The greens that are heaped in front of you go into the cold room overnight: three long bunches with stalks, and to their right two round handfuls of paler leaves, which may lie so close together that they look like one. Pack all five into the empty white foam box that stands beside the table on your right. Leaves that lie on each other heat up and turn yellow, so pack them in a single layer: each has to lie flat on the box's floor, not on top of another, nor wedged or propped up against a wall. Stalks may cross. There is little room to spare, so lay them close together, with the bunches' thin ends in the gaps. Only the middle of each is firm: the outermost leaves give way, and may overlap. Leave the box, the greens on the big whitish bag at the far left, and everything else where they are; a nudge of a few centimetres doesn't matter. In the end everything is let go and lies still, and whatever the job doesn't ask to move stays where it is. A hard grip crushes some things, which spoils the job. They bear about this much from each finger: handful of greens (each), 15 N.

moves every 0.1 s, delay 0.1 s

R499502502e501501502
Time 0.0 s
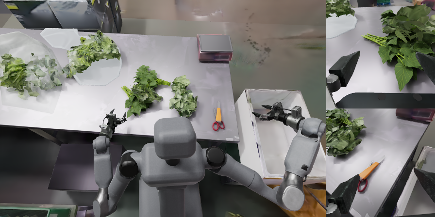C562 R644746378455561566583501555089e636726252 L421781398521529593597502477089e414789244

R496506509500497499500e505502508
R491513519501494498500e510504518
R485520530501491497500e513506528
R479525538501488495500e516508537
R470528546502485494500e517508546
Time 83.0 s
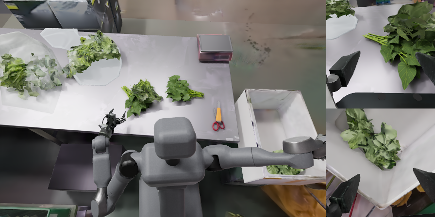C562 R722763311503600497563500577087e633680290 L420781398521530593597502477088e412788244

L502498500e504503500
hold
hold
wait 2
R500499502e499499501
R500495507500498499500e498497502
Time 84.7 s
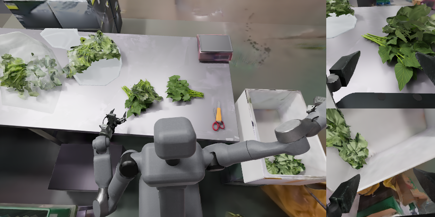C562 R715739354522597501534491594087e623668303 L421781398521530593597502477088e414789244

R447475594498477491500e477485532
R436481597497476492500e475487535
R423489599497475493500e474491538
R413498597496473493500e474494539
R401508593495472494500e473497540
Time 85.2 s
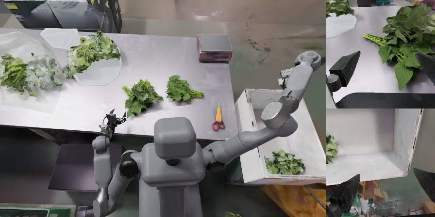C562 R688728402535593509493493600087e612662320 L421781398521530593597502477088e414789244

R391517587495472496500e472500541
R382525579495471497500e471503542
R376533569495471498500e471507541
R371540557494471499500e471510540
R369545543493472500500e472513539
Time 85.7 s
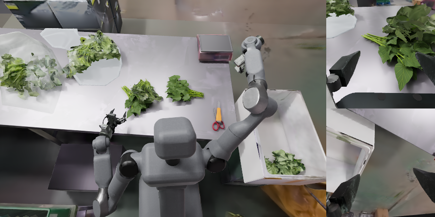C562 R634738444534592519446503584087e599663340 L421781398521530593597502477088e414789244

R369548530494472502500e473515537
R372548518494473503500e474517533
R379546505494475503500e475518531
R384544496494477504500e476519529
R393541488494479505500e478520526
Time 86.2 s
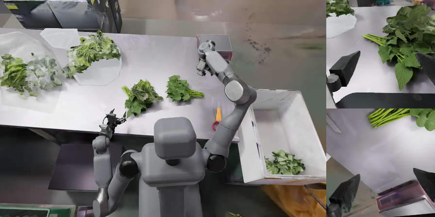C562 R573760458521595523414507551087e587670357 L421781398521530593597502477088e414789244

R404536484495481505500e481519522
R417530481495484505500e483517518
R430524480496486505500e486515515
R445518482497489504500e489512511
R460513485497492503500e492509508
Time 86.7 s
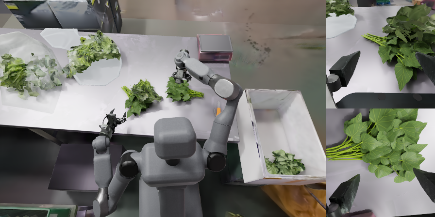C562 R531774452507598520403502524087e579678366 L421781398521530593597502477088e414789244

R476508491498495502500e495506505
R490504496e498502502
R497501498
R498501499
hold
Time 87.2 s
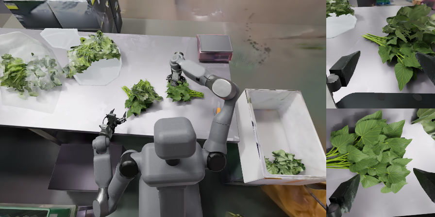C562 R522777449503598518402500519087e577680368 L421781398521530593597502477088e414789244

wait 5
R497509504507500499500
R495518508513500498500
R495523503514500497500
R495523504515500497500
R494523504515499497500e501509506
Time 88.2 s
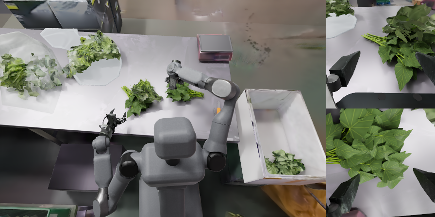C562 R520783454506593537402499520087e577680368 L421781398521530593597502477088e414789244

R494524504514499496500e500514509
R493526501510499498500
R494525501508499499500
R499515501505500499500
R501514500e503515508
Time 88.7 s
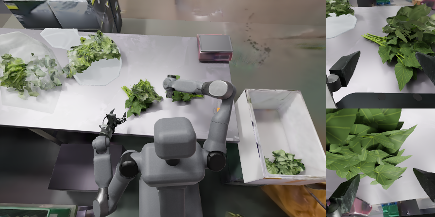C562 R517793457510582556402499519087e575685372 L421781398521530593597502477088e414789244

R501512504e506518509
R501514503
R500508502
R500505503
R500505503e504512505
